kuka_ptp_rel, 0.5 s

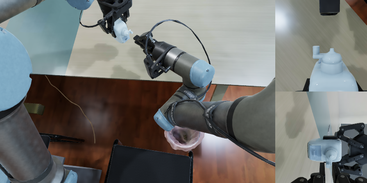R joints -34 -135 -106 45 88 -90, 549 135 153, 55 80 -26, 15 21 97, 15. L joints -93 -115 -90 -68 83 121, 610 228 124, -8 -13 -99, -82 57 -1, 60. Camera 76 0 765, 38 14 -91, 18 -98 -8

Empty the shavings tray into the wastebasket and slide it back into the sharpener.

R: PTP_REL {A1 0.13, A2 9.00, A3 -8.83, A4 -0.45, A5 -0.16, A6 0.03}
R: GRIP(87.6)
L: PTP_REL {A1 -2.03, A2 -3.36, A3 -5.07, A4 11.58, A5 6.06, A6 -1.96}
L: GRIP(21.0)
